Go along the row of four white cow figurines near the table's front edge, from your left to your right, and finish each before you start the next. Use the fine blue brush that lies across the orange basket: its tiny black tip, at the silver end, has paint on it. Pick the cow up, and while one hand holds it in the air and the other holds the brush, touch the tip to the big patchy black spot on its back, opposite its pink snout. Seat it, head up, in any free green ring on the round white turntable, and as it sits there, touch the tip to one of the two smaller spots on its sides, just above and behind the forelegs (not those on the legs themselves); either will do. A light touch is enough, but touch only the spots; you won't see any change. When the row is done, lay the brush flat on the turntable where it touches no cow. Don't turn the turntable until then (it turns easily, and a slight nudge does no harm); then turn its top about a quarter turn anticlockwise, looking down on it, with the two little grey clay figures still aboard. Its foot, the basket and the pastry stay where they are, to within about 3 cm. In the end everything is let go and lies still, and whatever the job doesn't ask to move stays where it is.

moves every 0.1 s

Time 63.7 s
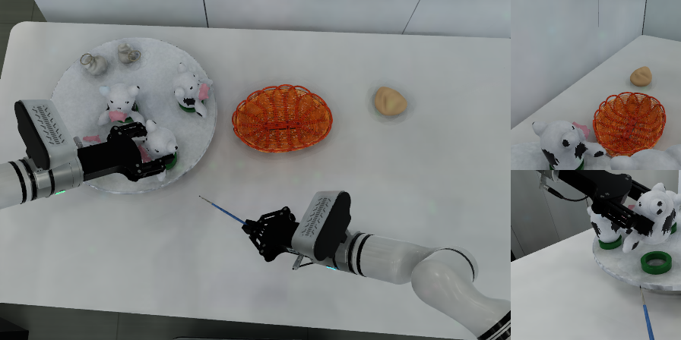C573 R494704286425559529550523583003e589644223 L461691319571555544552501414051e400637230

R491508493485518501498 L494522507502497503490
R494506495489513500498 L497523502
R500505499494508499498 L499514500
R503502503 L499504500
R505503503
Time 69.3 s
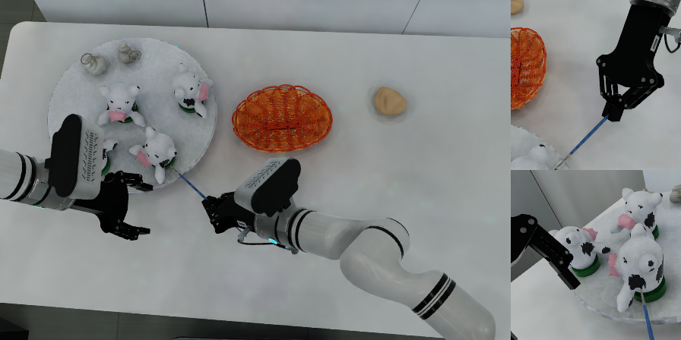C573 R478705298429562533562534571003e575648235 L456691291553585500500500400062e392620242

R490498507e498493517
R495499505
R498499502
hold
hold
R511500490500499500498 L500500500500500500493
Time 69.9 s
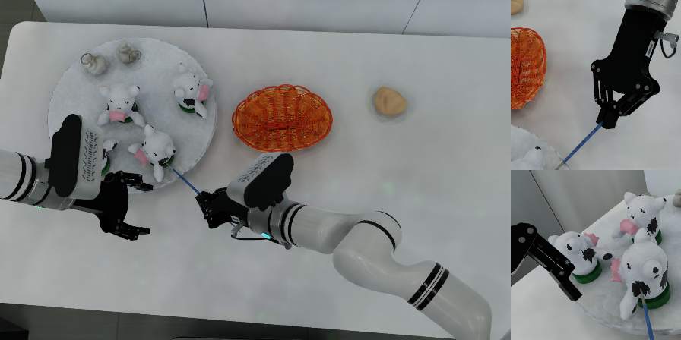C573 R476704298429562533562533571003e576646239 L456691291553585500500500400061e392620242

R522501481501498500498 L500500500500500500493
R521501481504490497498 L500500500500500500487
R512498486508483495498 L500500500500500500491
R498491494511476495498 L500500500500500500487
R490491498513472494498 L500500500500500500491
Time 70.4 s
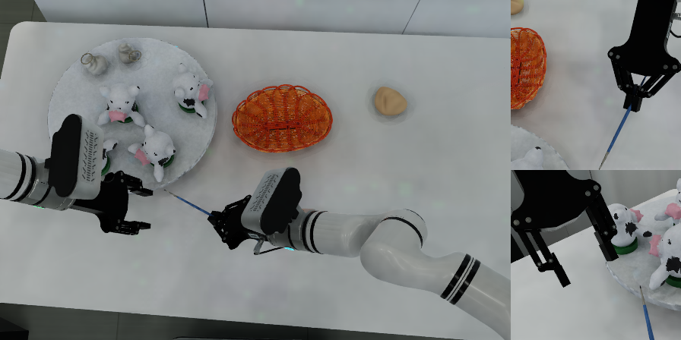C573 R480703291426564519540519590003e583639245 L456691291553585500500500400044e392620242

R486490502513470493498 L500500500500500500487
R485490499512470493498 L500500500500500500491
R486490499510476495498 L500500500500500500486
R488492498507482496498 L500500500500500500491
R494496497503490498498 L500500500500500500494
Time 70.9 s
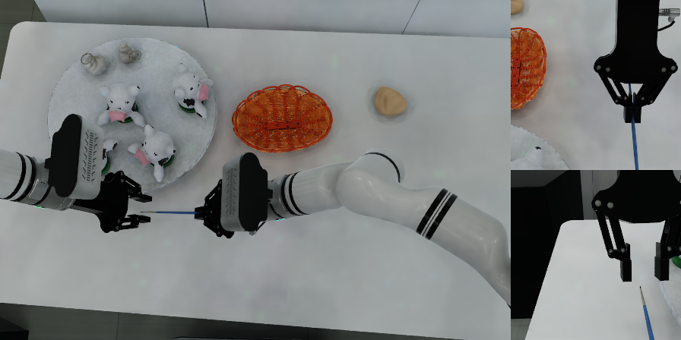C573 R475700291429570501500500600003e575630260 L456691291553585500500500400026e392621242

R497497499
hold
hold
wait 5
L511508501
L522515501
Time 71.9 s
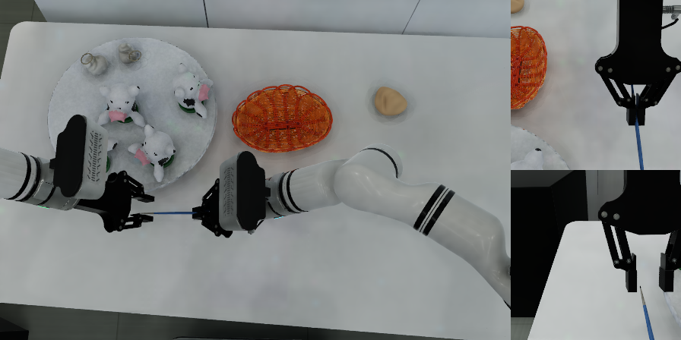C573 R475700291429570499499499600003e574630260 L459693291553585500500500400025e393622243

L523516500
L518514500
L513514501
L511515500
L507509500500499499476
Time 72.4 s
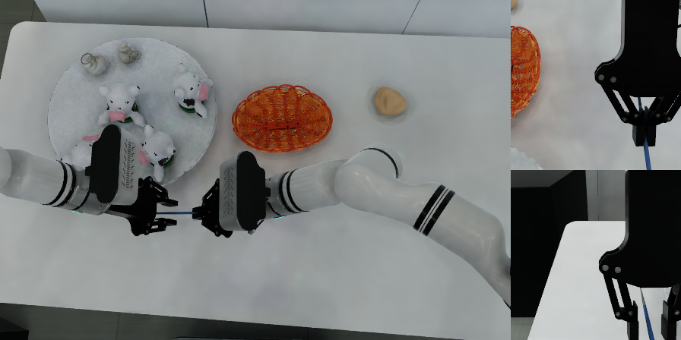C573 R475700291429570499499499600003e574630260 L466700291553585500500500400019e397626244

L504503499500499499476
L501501500500500500487
hold
hold
hold
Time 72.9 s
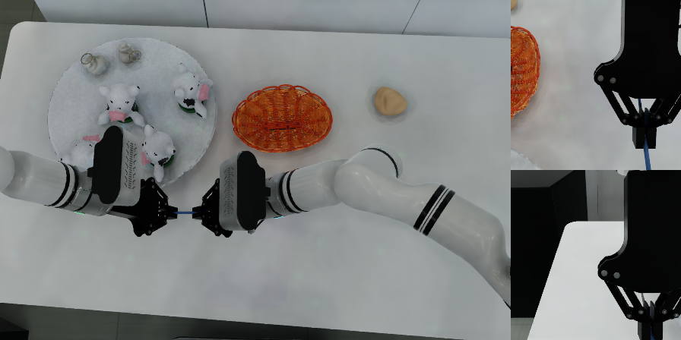C573 R475700291429570500499499600003e574630260 L466700291553585500500500400003e398627244

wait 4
R499500500500500500522
R499500500500500500522
R499500500500500500517
hold
hold
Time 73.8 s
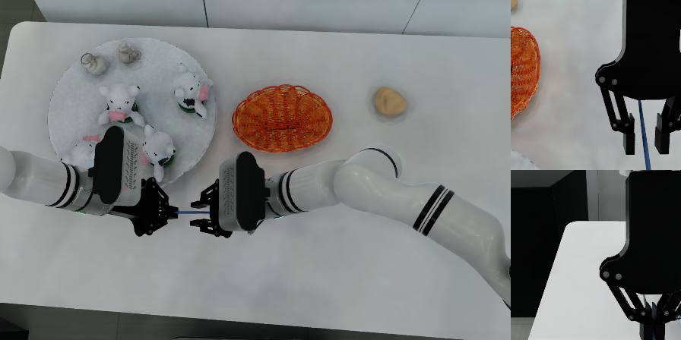C573 R475700291429570499499500600024e576629260 L466700291553585500500500400003e398627244

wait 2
R508487500500501500510
R516474500500501500510
R535474500501500500516
R549480499501500500511
R559492495500501499516 L487490499
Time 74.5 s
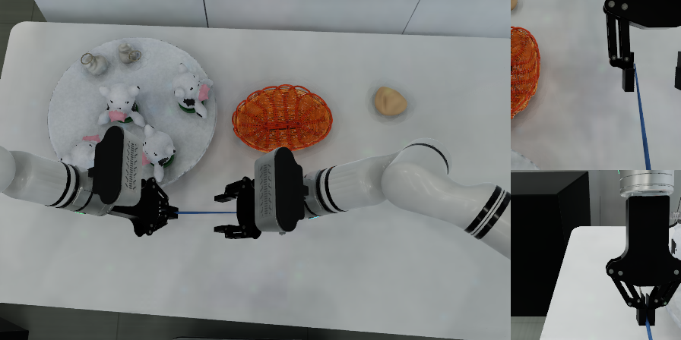C573 R488689289428569499498499600044e587625257 L466699291553585500500500400003e397626244

R560498494500501499511 L473481499
R548502494500501499516 L464478502500496501498
R534501496500501499511 L463479503499494501498
R516500497499500500507 L470484510498489501498
R506500499 L475489516497484502498
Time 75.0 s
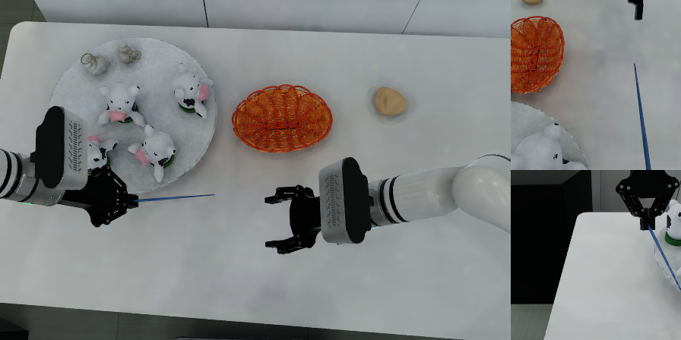C573 R505689286429570500499500600062e599623248 L451690294552585505511498401003e391619241

L473489525496475502498
L466487534495468502498
L462490537496466501498
L463492537496466500498
L463497537497466498498e501503499
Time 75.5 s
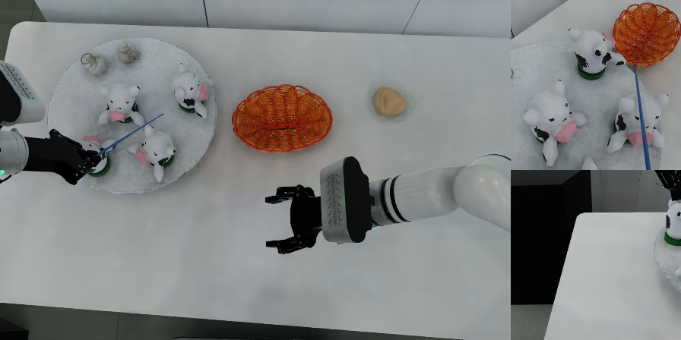C573 R505689286428570499499500600062e599623248 L435685312543587525564490424003e388616240

L463500538498466497498e503507499
L466507535499466495498
L466511535499466494498
L466514534500467492498
L469515534501470492498
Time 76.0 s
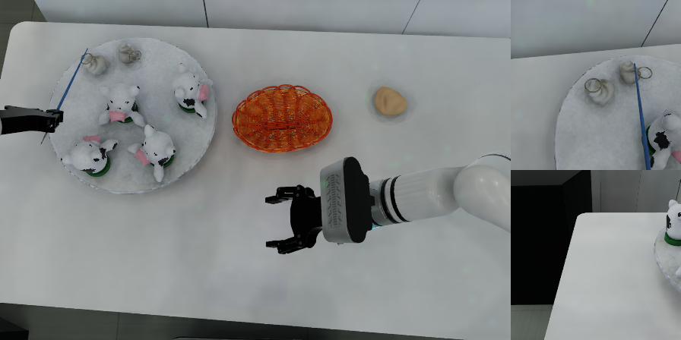C573 R505689286428570499499500600062e599623248 L419688330531584544594481470003e391620240

L480522523501480494498
L490528513501489497498
L498530505500495499498
L501528501
L503516501
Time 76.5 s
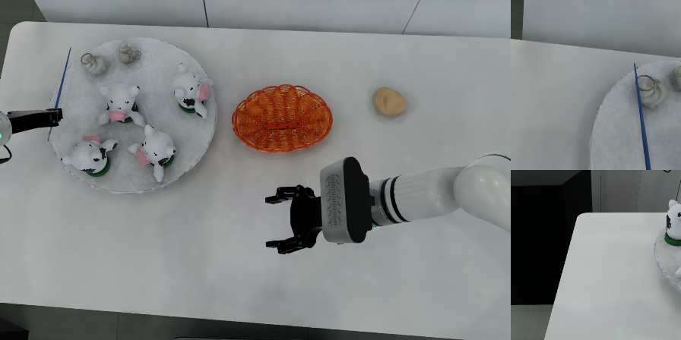C573 R505689286428570499499500600062e599623248 L413702336525583550597476490003e396626242

L502505500
L501499502
hold
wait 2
L499505500499500501498
L499510500498500502498
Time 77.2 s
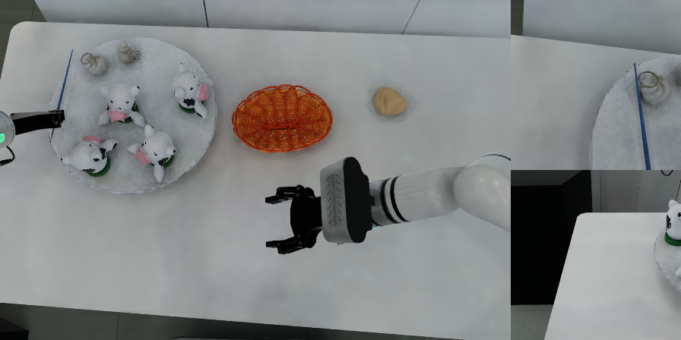C573 R505689286428570499499500600062e599623248 L413704336525583549597477491003e397627243

L500512500497501502498
L501512501496500502498
L501511501496500502498
L502510500497501502498
L501506500498500501514
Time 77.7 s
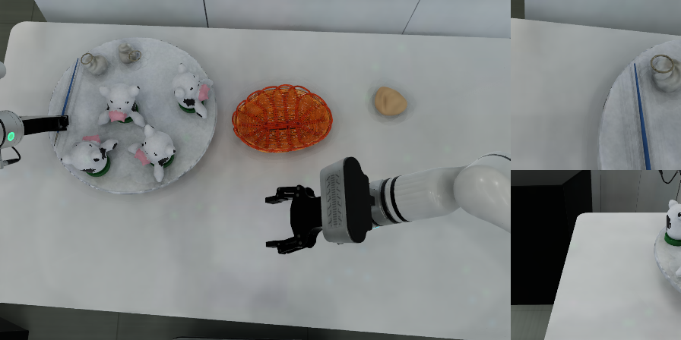C573 R505689286428570499499500600062e599623248 L413709336522587545598480491003e400626247

L501502500499500501511
L500500500500500500508
hold
hold
hold
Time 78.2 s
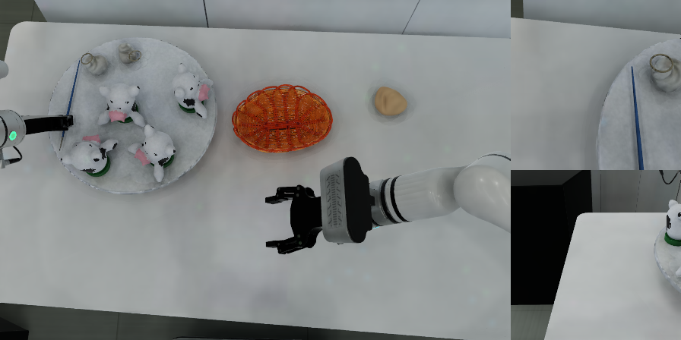C573 R505689286428570499499500600062e599623248 L413710337522587544598480491013e400626248

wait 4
L499490501500499501500
L497480502500498502500
L489485506499495508487
L482496507498491512487
L486502510499492513495
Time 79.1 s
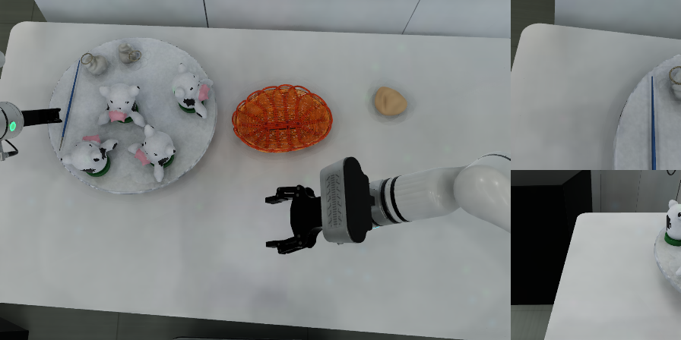C573 R505689286428570499499500600062e599623248 L409706338510589544599488501000e399624248

L487505512499493512500
L494510508499496507500
L500511506500499504500
L501513502
L503513501
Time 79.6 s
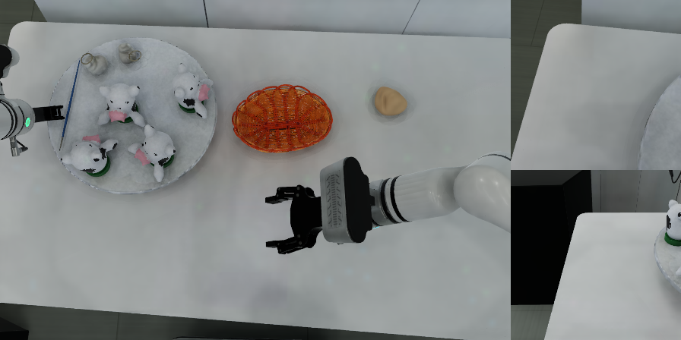C573 R505689286428570499499500600062e599623248 L405711341496590544600501509000e404625253

L502507501
L502504499
L503504496
L503504496
L502504496
L502504496
L502504496
L502504496
L502504496
L502504496
L502504496
L502504496
L502504496
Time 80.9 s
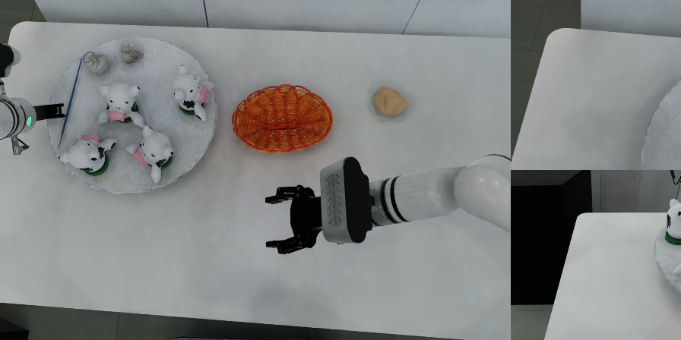C573 R505689286428570499499500600062e599623248 L405712342495589545600501508000e404626253

L504504485499492499500
L506504473499483499500
L507505465498479501500
L509505462498477501500
L514505463498476501500
